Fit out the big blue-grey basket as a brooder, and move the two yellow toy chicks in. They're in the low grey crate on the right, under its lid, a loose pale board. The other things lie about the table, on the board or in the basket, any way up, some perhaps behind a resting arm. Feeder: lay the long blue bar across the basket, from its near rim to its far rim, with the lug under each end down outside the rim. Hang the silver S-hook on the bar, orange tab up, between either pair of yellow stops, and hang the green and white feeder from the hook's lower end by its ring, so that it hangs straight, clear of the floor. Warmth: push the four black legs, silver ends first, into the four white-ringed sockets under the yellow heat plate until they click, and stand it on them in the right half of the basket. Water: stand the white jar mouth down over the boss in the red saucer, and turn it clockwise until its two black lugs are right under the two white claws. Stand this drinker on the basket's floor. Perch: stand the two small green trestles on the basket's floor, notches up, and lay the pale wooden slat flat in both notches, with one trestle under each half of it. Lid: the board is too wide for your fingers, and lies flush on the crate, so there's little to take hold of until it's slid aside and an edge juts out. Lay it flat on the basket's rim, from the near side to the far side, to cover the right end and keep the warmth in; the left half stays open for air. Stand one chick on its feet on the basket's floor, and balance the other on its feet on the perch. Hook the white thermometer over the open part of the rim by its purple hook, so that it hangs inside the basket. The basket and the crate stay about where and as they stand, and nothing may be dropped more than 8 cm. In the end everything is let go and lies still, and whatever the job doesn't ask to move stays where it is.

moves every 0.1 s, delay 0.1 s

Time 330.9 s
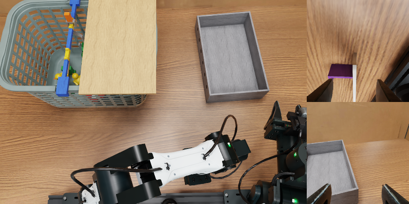C570 R581668308521518596598499479053 L514711269473596495518500402044

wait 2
L497507501
L494513502
L490521501
L488525502
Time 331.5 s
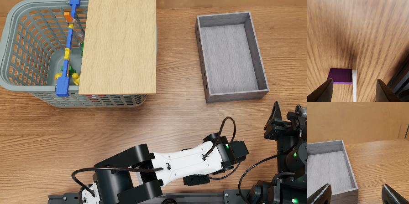C570 R581668308521518596598499479053 L514714269474596496516501401044

L489522501
L491517499
L496508500
L498502501
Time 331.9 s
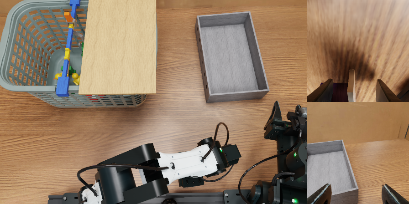C570 R581668308521518596598499479053 L511722268473596496515500401044

L499500502
L500499503
L500499503
L500499503
L500499502
hold
L501499501500499500460
L501499501500499500460
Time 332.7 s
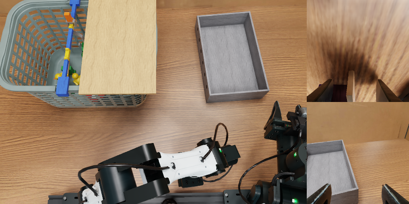C570 R581668308521518596598499479053 L510722268473596496515500401032

L501500501500499499480
L502500501
hold
hold
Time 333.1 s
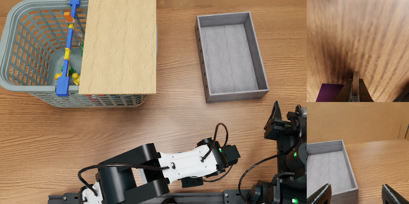C570 R581668308521518596598499479053 L510722268473596496515500401005

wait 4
L504490502500499498496
L508480504501499497496
L509466507501495494496
L510453512501491490496
L508438519500483484496
L508429525500476479496
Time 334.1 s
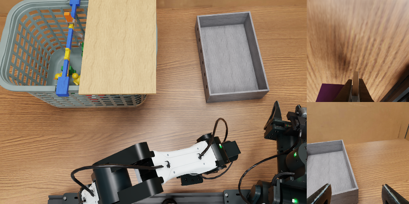C570 R581668308521518596598499479053 L509715270473596495520500402005

L505424525498470475496
L502423522496466473496
L499422519494465471496
L498422517493465469496
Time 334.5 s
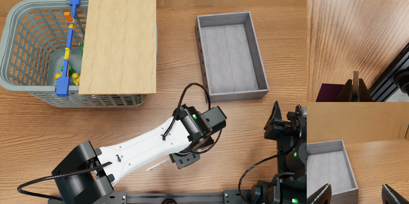C570 R581668308521518596598499479053 L507694280496599489548492413005

L495422516495467467496
L493421516496469466496
L489422517500471465496
L487423518504473464496
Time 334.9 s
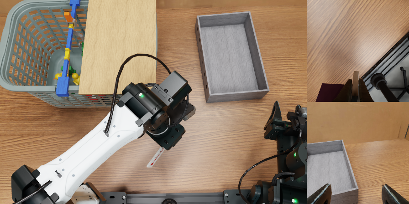C570 R581668308521518596598499479053 L502673288529595492572472436005

L482427518509476465496
L477432516511478468496
L471436514515480471496
L468440513518482473496
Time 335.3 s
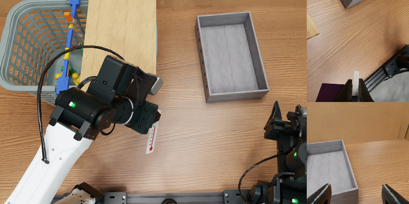C570 R581668308521518596598499479053 L493652298558580518576455453005

L464445511522484478496
L462447510524485482496
L459451509526486488496
L457454509527486492496
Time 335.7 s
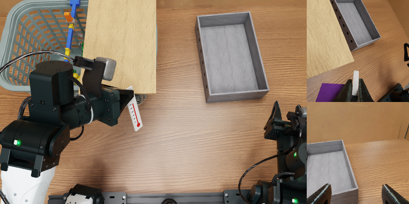C570 R581668308521518596598499479053 L478634306563556553577451459005

L454459509527486497496
L453463509527486502496
L451469510525486506496
L450473511522486509496
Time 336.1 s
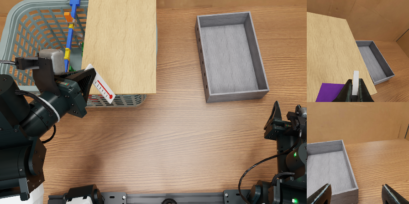C570 R581668308521518596598499479053 L459620313548533582586462465005

L448483516517488510496
L447490520512489510496
L447501524507491509496
L446509527504493508496
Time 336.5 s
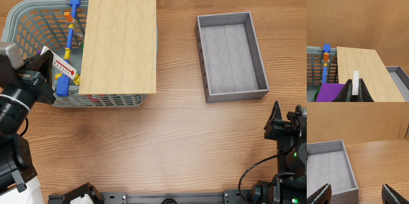C570 R581668308521518596598499479053 L438612320526518595595478478005

L448513527502495506496
L451514526501496505496
L453516523500497504496
L453517521499498503496
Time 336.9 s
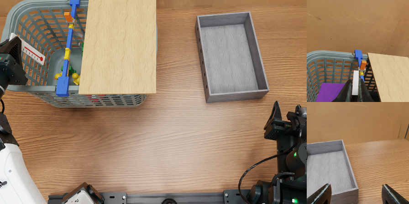C570 R581668308521518596598499479053 L417619332514520597598482489005

L452520518498498501496
L451519517499498501496
L457520511500498501496
L463524507500499501496
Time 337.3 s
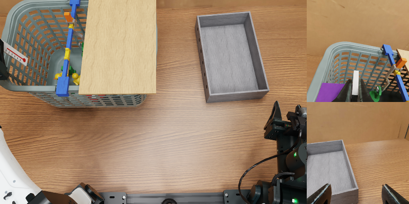C570 R581668308521518596598499479053 L395634340507526596597478499005

L478523502
L489525500500502500496
L499520499500503500496
L503513499501503500496
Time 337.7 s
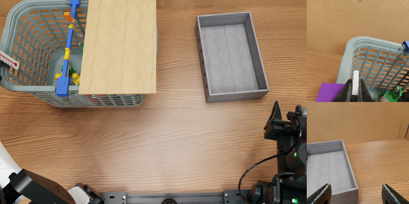C570 R580668308521518596598499479053 L388642341504527596597478502005

L504505498502503501496
L505501498501503501496
L505498498501503501496
L505497498501503501496
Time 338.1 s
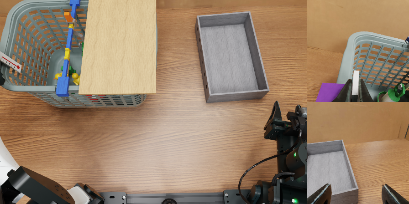C570 R580668308521518596598499479053 L388645341504527596597478502005

L504497498501503501496
L505497498501503501496
L504497499
L503497499
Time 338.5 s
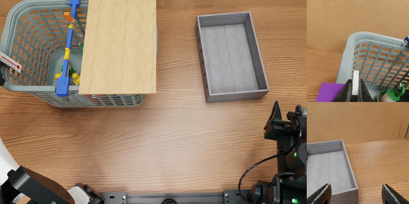C570 R580668308521518596598499479053 L388644341505527596598478501005

L502498499
L501497499
L501497499
L501498499
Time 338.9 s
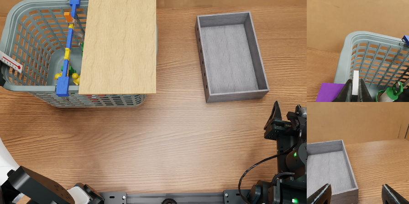C570 R580668308521518596598499479053 L389645341507527596598478499005

L500497500
L500498500
L500497500
L500498500
L500498500
L500498500
L500498500
L500498500
L500498500
L500498500
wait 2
L499503501501499499496
L498507501500499498496
L498513501500499497496
L499520500499499496496
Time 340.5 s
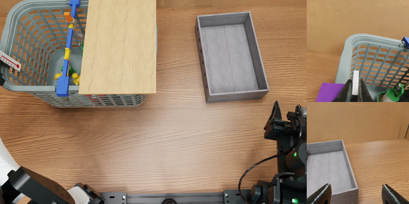C570 R580668308521518596598499479053 L388644341506525597598480499005

L499521500498499496496
L499521500498500497496
L498516501
L499514501498500497496
